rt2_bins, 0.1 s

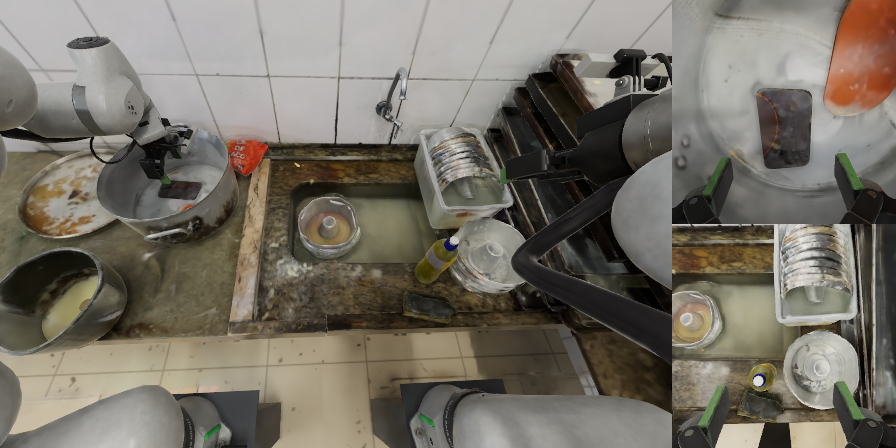R 351 -337 541, 49 1 -87, 2 -100 0, 91. L 632 420 245, 1 1 -100, -100 9 0, 90. Camera 73 1 864, 51 -6 -86, -4 -100 5

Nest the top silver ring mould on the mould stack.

0 128 128 128 128 128 128 0 126 128 146 128 128 128 1
